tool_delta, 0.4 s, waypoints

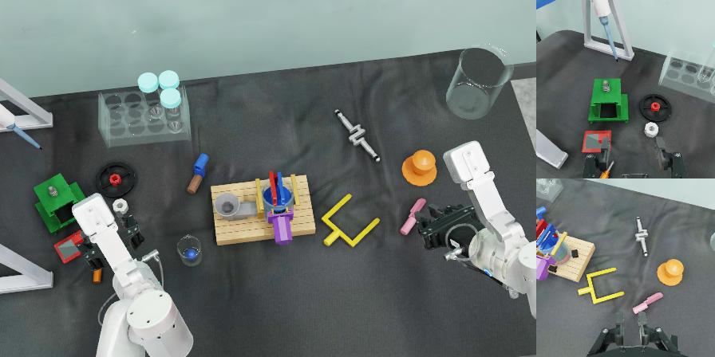R 239 910 385, -33 71 63, 88 0 47, 17. L -255 972 387, -47 50 73, 84 -1 54, 54. Camera 1083, 0 90 44, 100 0 0

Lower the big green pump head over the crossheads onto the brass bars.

R500500500500500500500 L509472543497504501501
